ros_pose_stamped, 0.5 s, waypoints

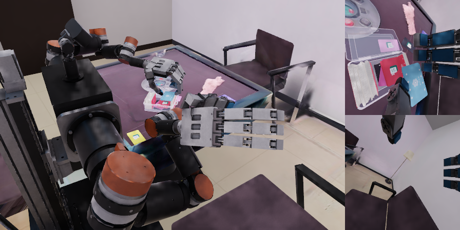R 369 -449 351, 93 1 -36, 0 100 2, 140, tips -102 -34 150, -163 -199 128, -134 -218 126, -105 -236 123. L 444 142 109, 21 2 -98, 90 -41 18, 25, tips -99 63 137, -108 129 141, -59 107 117, -31 118 106. Camera -92 -880 768, 40 72 -57, 88 -48 0
right_pose: {position: {x: 0.3688, y: -0.4495, z: 0.3507}, orientation: {x: 0.004, y: 0.824, z: 0.007, w: 0.567}}
right_gripper: {position: 0.1403}
right_thumb: {thumb_x: -0.1016, thumb_y: -0.0338, thumb_z: 0.1496}
right_index: {index_x: -0.1627, index_y: -0.1990, index_z: 0.1280}
right_middle: {middle_x: -0.1337, middle_y: -0.2175, middle_z: 0.1257}
right_ring: {ring_x: -0.1047, ring_y: -0.2359, ring_z: 0.1233}
left_pose: {position: {x: 0.4439, y: 0.1417, z: 0.1095}, orientation: {x: 0.834, y: 0.543, z: 0.092, w: 0.048}}
left_gripper: {position: 0.0248}
left_thumb: {thumb_x: -0.0993, thumb_y: 0.0627, thumb_z: 0.1375}
left_index: {index_x: -0.1079, index_y: 0.1292, index_z: 0.1407}
left_middle: {middle_x: -0.0590, middle_y: 0.1071, middle_z: 0.1166}
left_ring: {ring_x: -0.0312, ring_y: 0.1175, ring_z: 0.1058}

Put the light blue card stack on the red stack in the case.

right_gripper: {position: 0.1404}
right_index: {index_x: -0.1629, index_y: -0.1991, index_z: 0.1279}
right_middle: {middle_x: -0.1338, middle_y: -0.2177, middle_z: 0.1256}
right_ring: {ring_x: -0.1053, ring_y: -0.2367, ring_z: 0.1227}
left_pose: {position: {x: 0.4518, y: 0.1892, z: 0.0972}, orientation: {x: 0.828, y: 0.550, z: 0.096, w: 0.055}}
left_gripper: {position: 0.0223}
left_thumb: {thumb_x: -0.0994, thumb_y: 0.0626, thumb_z: 0.1376}
left_index: {index_x: -0.1078, index_y: 0.1291, index_z: 0.1407}
left_middle: {middle_x: -0.0592, middle_y: 0.1073, middle_z: 0.1168}
left_ring: {ring_x: -0.0313, ring_y: 0.1177, ring_z: 0.1060}
